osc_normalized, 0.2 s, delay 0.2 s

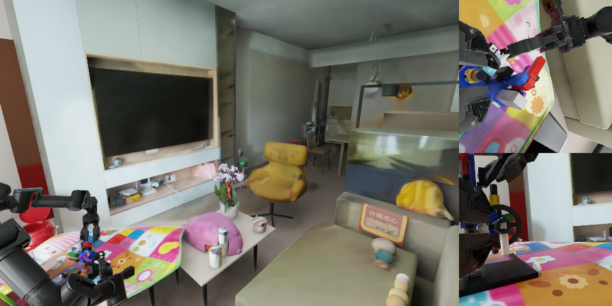R 396 -120 107, 41 91 -6, -10 -2 -99, 13. L 423 -15 204, -50 -52 -69, -72 69 1, 26. Camera -243 -1218 1021, 89 39 -24, 41 -91 0

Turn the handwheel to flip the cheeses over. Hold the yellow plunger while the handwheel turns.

[0.000, 0.000, 0.001, 0.000, 0.000, 0.000, 1.00, 0.000, 0.000, 0.000, 0.000, 0.000, 0.000, 0.37]
